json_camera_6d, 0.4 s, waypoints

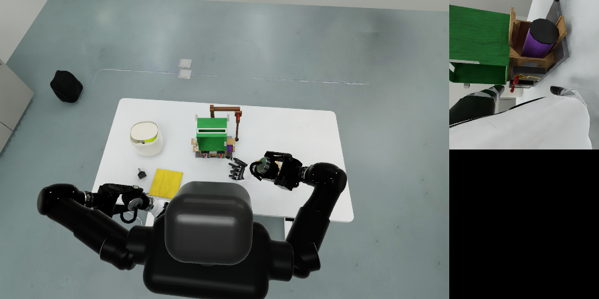R 17 51 1188, -73 -52 45, 20 47 86, 62, tips -26 124 205, -30 197 211, -39 127 163, -60 130 156, -82 134 150. L -155 279 1072, 96 27 -3, -1 13 99, 24, tips 28 114 189, 30 175 200, 37 127 148, 58 132 141, 79 136 135. Camera 1099, -1 -47 -88
{"right": {"position": [0.017, 0.051, 1.188], "rotation": [0.654, -0.718, 0.239, 0.196, 0.466, 0.863], "gripper": 0.062, "thumb": [-0.026, 0.124, 0.205], "index": [-0.030, 0.197, 0.211], "middle": [-0.039, 0.127, 0.163], "ring": [-0.060, 0.130, 0.156], "little": [-0.082, 0.134, 0.150]}, "left": {"position": [-0.155, 0.279, 1.072], "rotation": [-0.273, 0.954, -0.126, -0.007, 0.129, 0.992], "gripper": 0.024, "thumb": [0.028, 0.114, 0.189], "index": [0.030, 0.175, 0.200], "middle": [0.037, 0.127, 0.148], "ring": [0.058, 0.132, 0.141], "little": [0.079, 0.136, 0.135]}}

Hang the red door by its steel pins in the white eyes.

{"right": {"position": [0.017, 0.051, 1.188], "rotation": [0.654, -0.718, 0.238, 0.196, 0.466, 0.863], "gripper": 0.066, "thumb": [-0.026, 0.124, 0.205], "index": [-0.030, 0.196, 0.211], "middle": [-0.039, 0.127, 0.163], "ring": [-0.060, 0.130, 0.156], "little": [-0.082, 0.134, 0.150]}, "left": {"position": [-0.162, 0.297, 1.088], "rotation": [0.024, 0.942, -0.336, -0.058, 0.337, 0.940], "gripper": 0.022, "thumb": [0.028, 0.114, 0.189], "index": [0.030, 0.175, 0.200], "middle": [0.037, 0.127, 0.148], "ring": [0.058, 0.132, 0.141], "little": [0.079, 0.136, 0.135]}}
